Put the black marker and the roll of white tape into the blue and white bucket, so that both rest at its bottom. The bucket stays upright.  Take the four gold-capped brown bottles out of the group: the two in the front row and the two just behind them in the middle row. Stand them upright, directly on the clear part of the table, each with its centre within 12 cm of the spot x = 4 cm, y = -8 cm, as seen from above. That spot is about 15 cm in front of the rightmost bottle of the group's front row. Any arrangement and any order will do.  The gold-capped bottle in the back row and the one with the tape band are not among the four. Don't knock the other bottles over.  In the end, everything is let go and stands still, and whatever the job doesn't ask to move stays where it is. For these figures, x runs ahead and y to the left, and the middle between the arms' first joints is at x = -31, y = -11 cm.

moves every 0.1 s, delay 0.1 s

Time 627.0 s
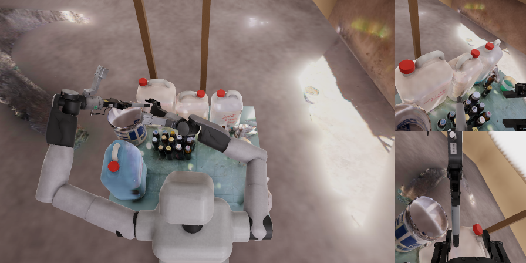C557 R445705419425524562529428563049e565723361 L422712428559564549575478438019e377697320

R506492496
hold
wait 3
R507502505498501502500e505504498
R526507519493505507500e516515494
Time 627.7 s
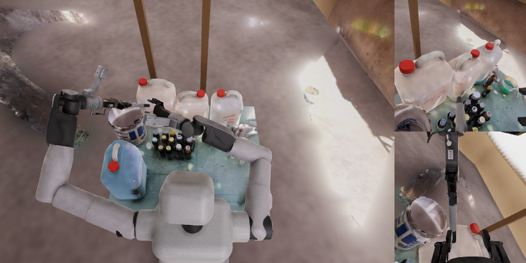C557 R447703418425523562530428563049e570724359 L422712428559564549575478438019e377697320

R554516537486510514500e531529487
R582529551480515519500e543540477
R607543557478521521500e552545465
R626555553477525521500e555543454
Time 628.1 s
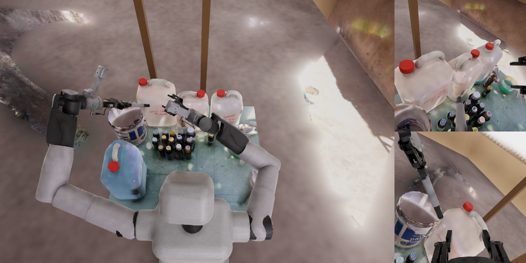C557 R478712436433520571559456568049e584734350 L422712428559564549575478438019e377697320

R637563542478527519500e555536445
R638563528480528516500e552525441
R629559513483526512500e545513442
R609549501487522508500e536504449
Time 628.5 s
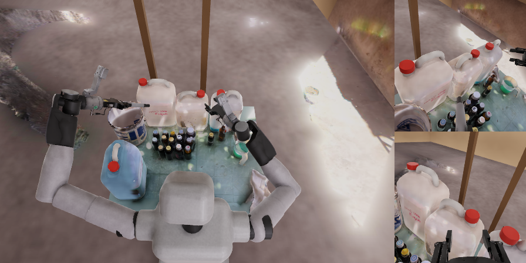C557 R532735447457528586588493547049e603745331 L422712428559564549575478438019e377697320

R583537495490517504500e526498460
R549522494494510501500e515497476
R519509497498504500500e506499490
R503502499
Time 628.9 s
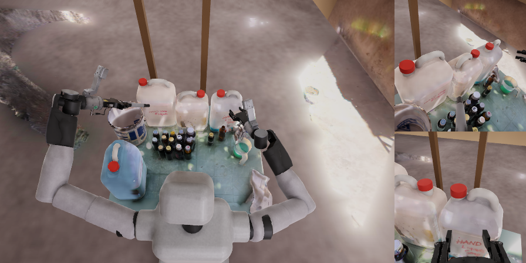C557 R555745445470535589595500532049e611745318 L422712428559564549575478438019e377697320

hold
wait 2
L498502502e500500501
L495507508500499503490e502499505
L490516515500499507490e505498511
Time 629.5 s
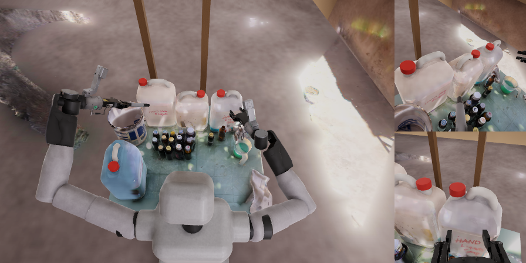C557 R555745445470535589595500532049e611745318 L420713429557565550576480438019e378697321

L487524522500499511490e508498517
L483530528499498514490e511499523
L482536531498499516490e514500527
L481541532498501518490e517503530
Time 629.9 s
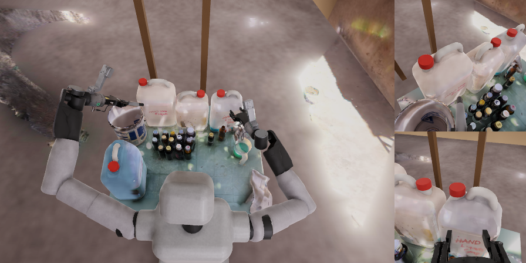C557 R555745445470535589595500532049e611745318 L413724441541575551580497440019e382697329

L480547532497501520490e519506532
L481552530496502521490e522509534
L482556527494504522490e524513534
L482559522493505522490e527517534
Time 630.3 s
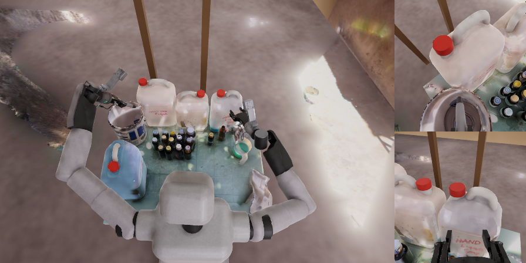C557 R555745445470535589595500532049e611745318 L402743454515587548575522437019e391700341

L486561517492506521490e528520531
L487562511490507521490e529523529
L490561506489508521490e530525527
L492559501488507519490e529526522
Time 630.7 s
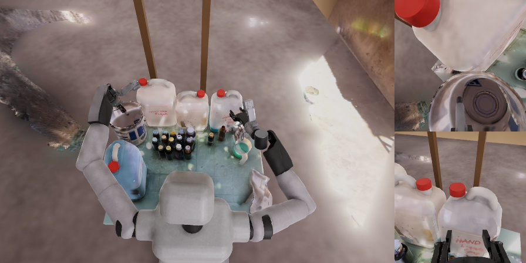C557 R555745445470535589595500532049e611745318 L395766460489592537558537427019e402708353

L494555496488507517490e528526518
L496550492489507514490e524525513
L497543490490506512490e520522510
L498536490491505510490e518518508
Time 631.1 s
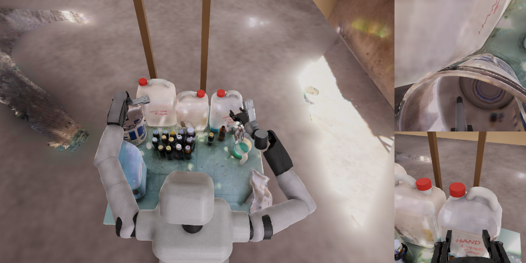C557 R555745445470535589595500532049e611745318 L392785458470592526541537417019e412716359

L500527492493504507490e515514506
L499517494495502504490e509509503
L500508496e504504501
L501504498
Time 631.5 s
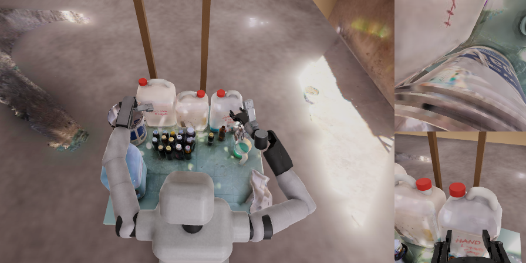C557 R555745445470535589595500532049e611745318 L391791456464591521535534413019e417720361

L501503499
L501503499
L501503499
L501503498
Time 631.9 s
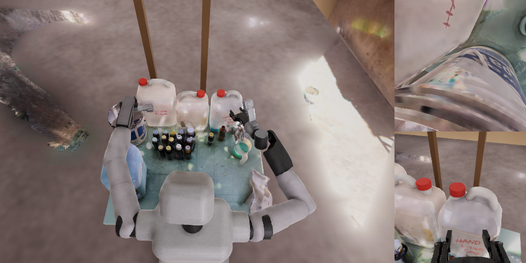C557 R555745445470535589595500532049e611745318 L391792456464591521536534413019e417721361

L500502499
hold
hold
hold
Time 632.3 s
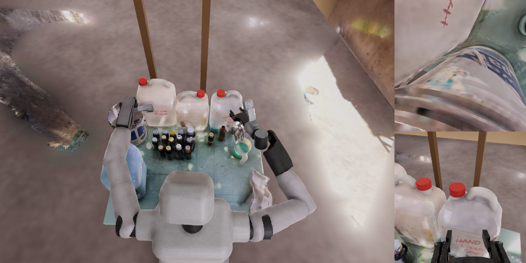C557 R555745445470535589595500532049e611745318 L391792456464591521536534413019e417721361

hold
L501500500500500500526
L501500500500500500526
L501500500500500500521
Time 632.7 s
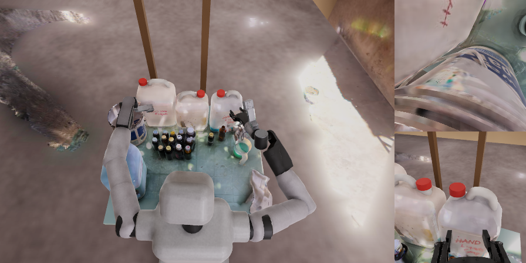C557 R555745445470535589595500532049e611745318 L391792456464591521536534413039e417721361

L500500500500500500505
hold
hold
hold
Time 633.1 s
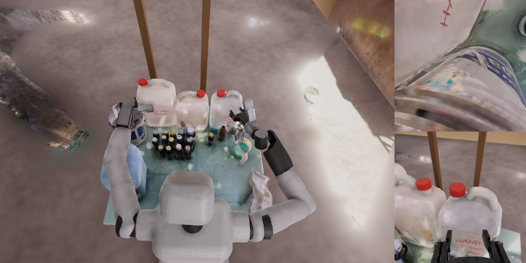C557 R555745445470535589595500532049e611745318 L391792456464591521536534413044e416720361

L498490502500504499500
L497481504501508498500
L493466505502511495500
L494458503502514493500
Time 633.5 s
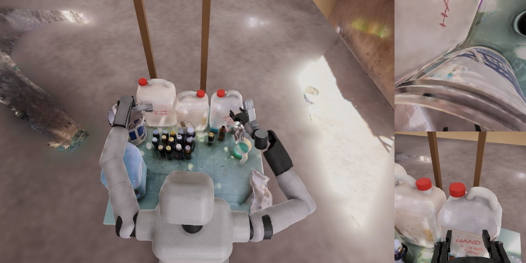C557 R555745445470535589595500532049e611745318 L391787456471593524527532409044e411718358

L496458498505512489500
L502463493505510486500
L505470487504506484500
L511473487505503482500e472488477
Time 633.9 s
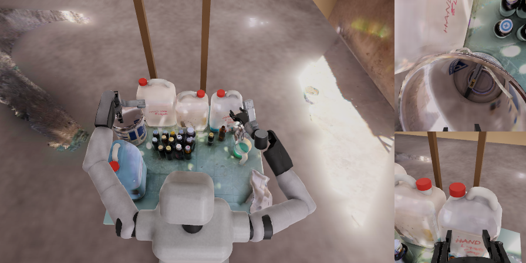C557 R555745445470535589595500532049e611745318 L393772453494595531520532407044e399712351

L513478486504499482500e476489478
L510481485502496485500
L514484487501495484500
L515484490502493483500
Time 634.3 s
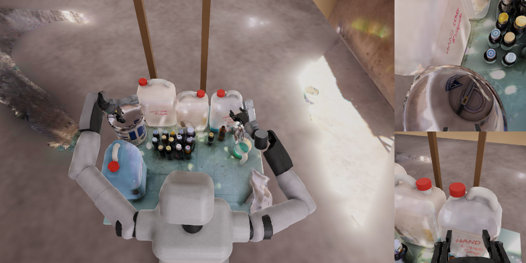C557 R555745445470535589595500532049e611745318 L400765448517592535532528409044e390710343

L515486492501491484500
L514488493500490486500
L515489496499488487500e492496490
L514491497498487487500e494495491
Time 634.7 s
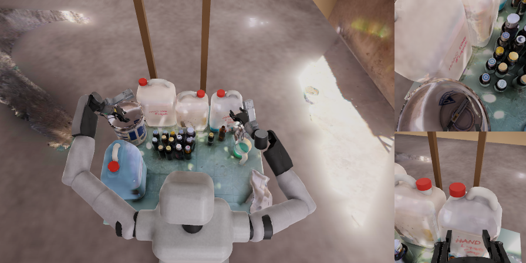C557 R555745445470535589595500532049e611745318 L407759445533586538551518416044e386711339

L510490498497487490500
L510490499497486491500
L513489500497485492500
L512492499496484493500
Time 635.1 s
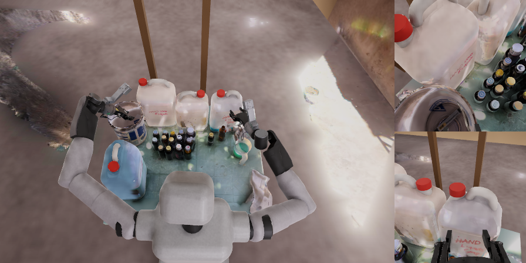C557 R555745445470535589595500532049e611745318 L412755444536584541570505429044e385710337

L511492498495484494500
L510491497494484496500
L509489496493484498500
L510488494493485499500
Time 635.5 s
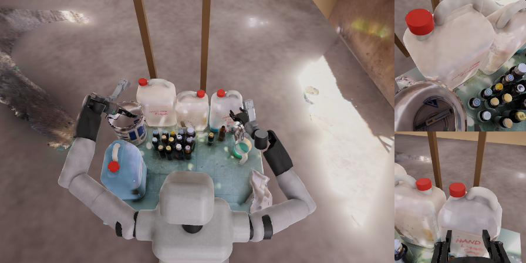C557 R555745445470535589595500532049e611745318 L415752443530586542586494449044e385708336

L508488494494487500500e504454497
L498486492493486503500e509441495
L493486492494488504500e510451496
L491488494496491505500e509464496
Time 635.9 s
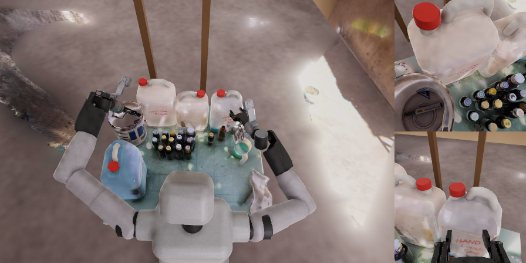C557 R555745445470535589595500532049e611745318 L419749440526589538593488464044e387697336

L492492498499496504500
L497497500
hold
hold
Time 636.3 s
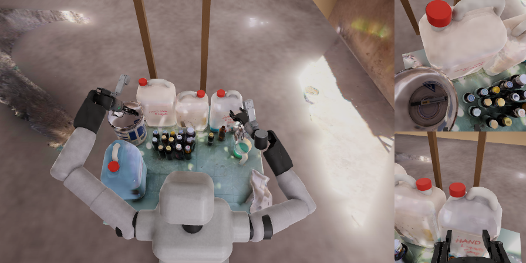C557 R555745445470535589595500532049e611745318 L418747440522590538594491468044e389691336

hold
L511513499499505503500e502501503
L540549491497517509500e508506513
L575591472494532514500e514512523
L595614445490541514500e519518528
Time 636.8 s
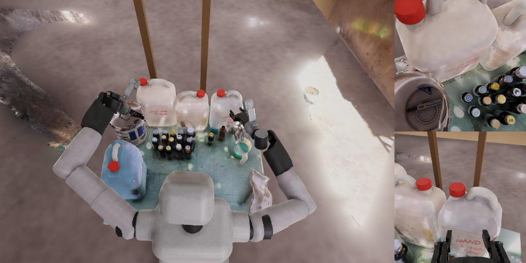C557 R555745445470535589595500532049e611745318 L432764436518593532584502446044e391693340

L559572457492525507500e512512518
L548558453492522503500e510512514
L540545460496521502500e508511511
L528532467495513501500e506508508
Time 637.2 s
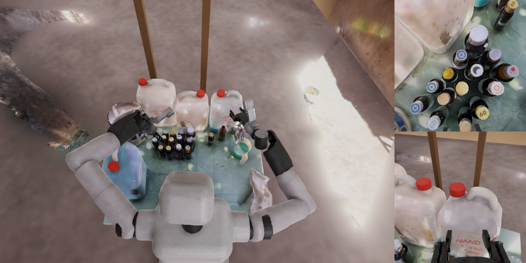C557 R555745445470535589595500532049e611745318 L456792416520597515558501418044e396697346

L504508493
hold
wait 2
L502502502
L505503505
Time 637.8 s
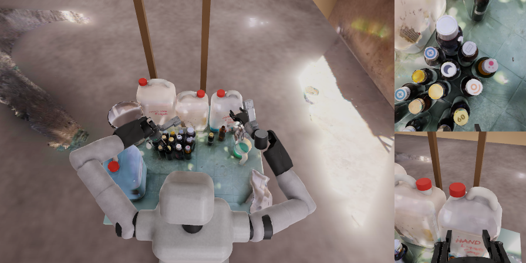C557 R555745445470535589595500532049e611745318 L458794415520597514556501417044e397698348

L507507506
L507510506
L504508504e509499507
L502508502e507498505
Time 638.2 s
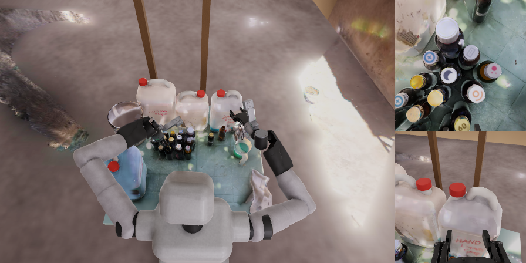C557 R555745445470535589595500532049e611745318 L461797416520597514556500417044e400699350

L499508503
L499508502
L500508500
L499505500
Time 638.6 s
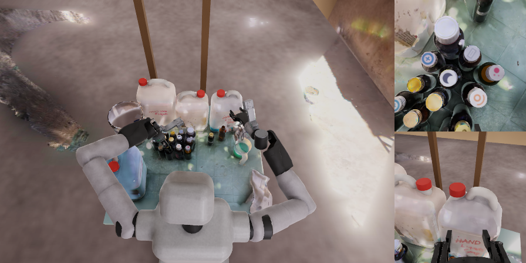C557 R555745445470535589595500532049e611745318 L461800417520597514556501417044e401700351

L500505500
L499506501
L499507500
L499505500
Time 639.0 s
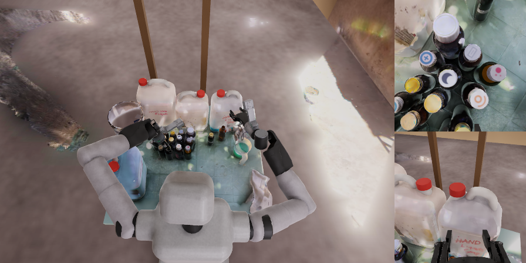C557 R555745445470535589595500532049e611745318 L461802417520597514556500417044e402701352

L499503500
hold
hold
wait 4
L500500500500500500460
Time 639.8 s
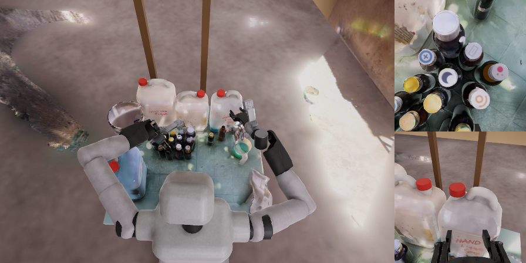C557 R555745445470535589595500532049e611745318 L460803417520597514556500417044e402701352

L500500500500500500460
L500500500500500500470
L500500500500500500474
L500500500500500500474
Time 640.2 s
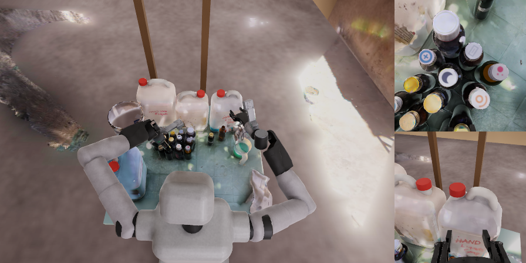C557 R555745445470535589595500532049e611745318 L460802417520597514556500417028e401700351

L500500500500500500473
L500493498
L500487496
L501477491
L502470487
L503463480
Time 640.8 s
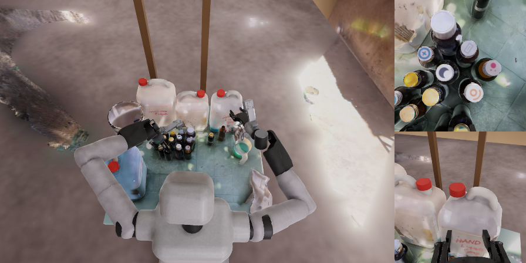C557 R555745445470535589595500532049e611745318 L460796413519597513556500417028e398698348

L502460475
L502459472
L502460471e487476475
L502466475e492476478
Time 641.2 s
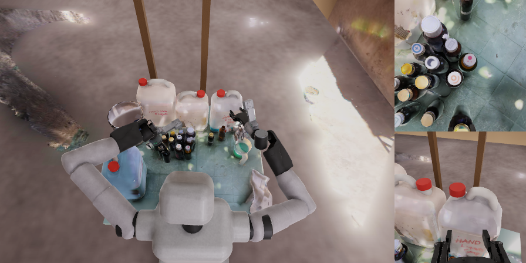C557 R555745445470535589595500532049e611745318 L460782401520597513557499418028e392692340

L500473481
L500485490
L501494497
L500497500
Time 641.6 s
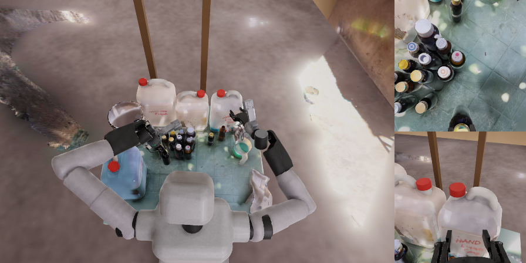C557 R555745445470535589595500532049e611745318 L460776396520597514556500417028e390687335

L500497500
L501497500
L501498500
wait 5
L505503500e503499504
L520512499500502500490e512498513
L538526495500504499490e523498526
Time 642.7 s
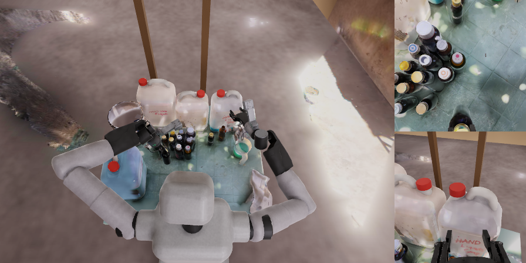C557 R555745445470535589595500532049e611745318 L463776396520597515556501417028e393687338

L550538489500504499490e533501534
L553546481e540504537
L551549474498500501490e543508537
L542546471497499501490e542511532
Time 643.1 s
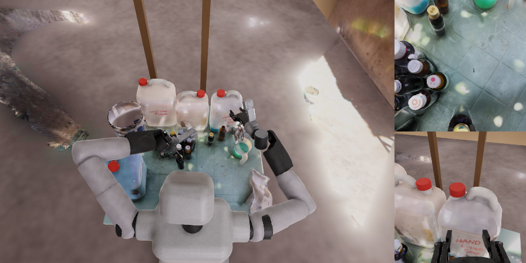C557 R555745445470535589595500532049e611745318 L484792391522596516555501416028e406687350

L530538472497499502490e535511524
L517525481498499502490e523509515
L507512490e510505506
L500505497
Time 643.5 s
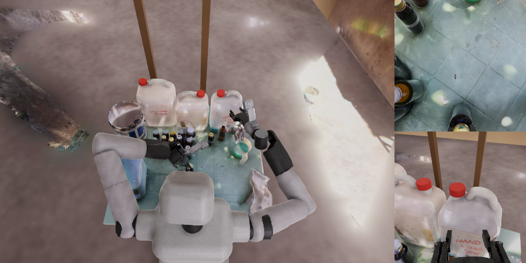C557 R555745445470535589595500532049e611745318 L493801384520597514556500417028e416690357

L499503499
L499503499
L500502499
L500502499
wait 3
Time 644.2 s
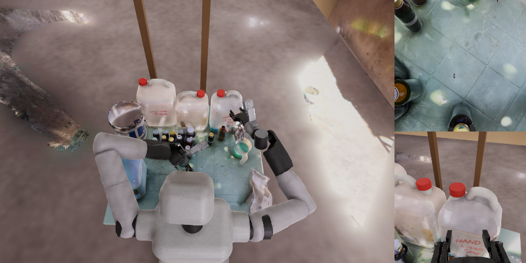C557 R555745445470535589595500532049e611745318 L493802383520597514556500417028e417690357

L500500500500500500518
L500500500500500500518
L500500500500500500514
hold
hold
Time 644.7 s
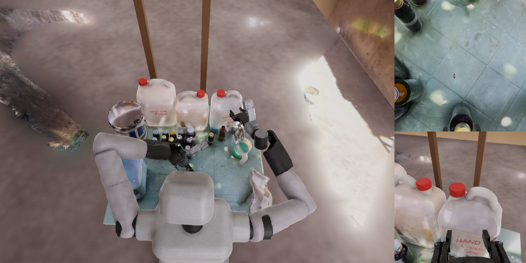C557 R555745445470535589595500532049e611745318 L493802383520597514556500417044e416690357

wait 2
L499491500
L498482501
L493469507
L488461512e479488484
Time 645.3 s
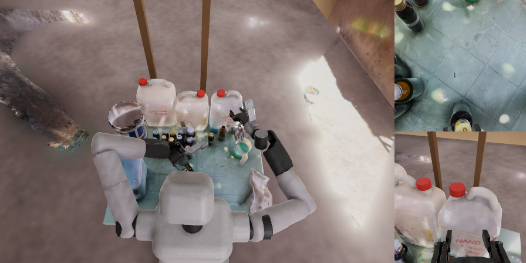C557 R555745445470535589595500532049e611745318 L491796384520597512556499417044e414688355

L483464517e477493484
L481470518
L488483512
L497493507
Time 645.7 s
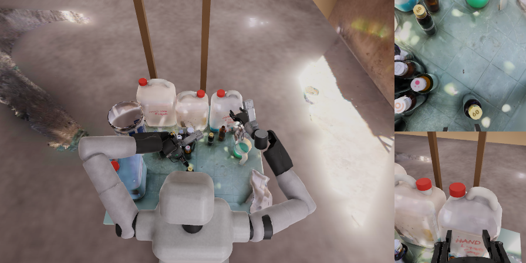C557 R555745445470535589595500532049e611745318 L485785389520597513556500417044e407685350

hold
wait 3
L493500511501497500500e496503499
L472505536501491498500e486513497
L440515559501484498500e475525493
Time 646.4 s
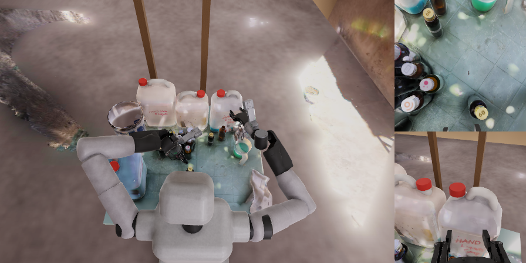C557 R555745445470535589595500532049e611745318 L481785396521596516559500419044e404687348

L410527563499478500500e470532490
L403532548497478501500e473530488
L426525526498485502500e482520490
L467513507499493501500e492509495
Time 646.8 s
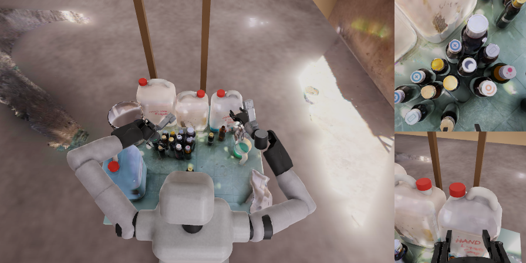C557 R555745445470535589595500532049e611745318 L448794417515597520578501438044e396696346

L493504499
L500502499
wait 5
L502502502
L504503504
